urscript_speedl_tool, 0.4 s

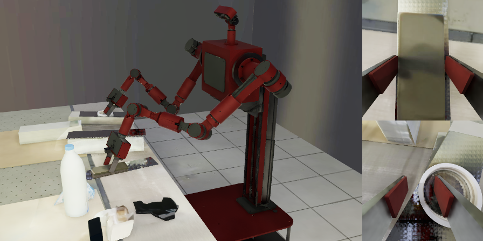R -443 798 2328, -58 76 -30, -46 0 89, 40. L -332 849 1714, -40 89 -21, -46 1 89, 71. Base. Head 0 45. Camera 875, 0 34 94, 100 0 0

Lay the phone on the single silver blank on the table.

speedl(in_tool([-0.004, 0.001, 0.004, 0.00, 0.00, 0.00]), a=5) # right
rq_move(145) # right
speedl(in_tool([0.000, 0.001, 0.003, 0.00, 0.00, 0.00]), a=5) # left
rq_move(171) # left
set_base([0.000, 0.000, 0.000])
set_head([0.00, 0.00])
